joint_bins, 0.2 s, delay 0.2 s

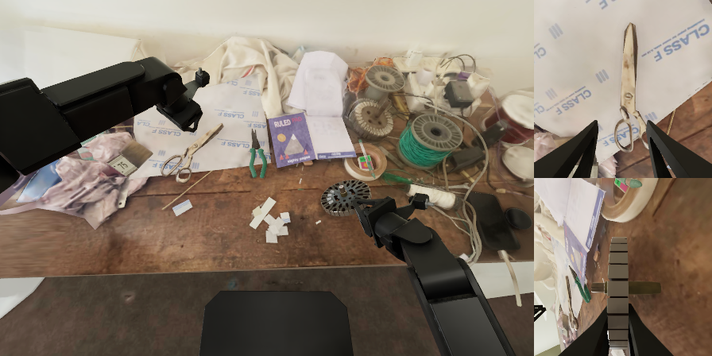R joints 16 13 6 -112 -77 -35 25, 443 -185 74, 74 31 -60, -46 -42 -78, 14. L joints 58 -36 -75 70 57 -3 -67, 655 246 127, 22 3 -98, -61 -78 -16, 48. Torso joints 11. Base. Camera 218 27 600, 49 1 -87, 1 -100 -1

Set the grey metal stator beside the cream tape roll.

129 128 128 129 128 129 128 0 129 127 129 131 129 128 126 125 128 128 128 128
